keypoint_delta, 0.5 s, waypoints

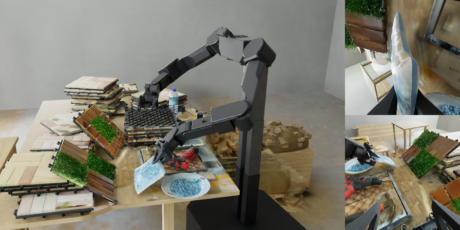R -150 647 1860, -20 28 -94, -98 0 21, 72. L -78 774 1474, -63 65 -42, 62 75 24, 17. Camera 878, 0 34 94, 100 0 0

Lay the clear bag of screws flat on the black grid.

R500500500505500499496500501 L498446499478484507501508515
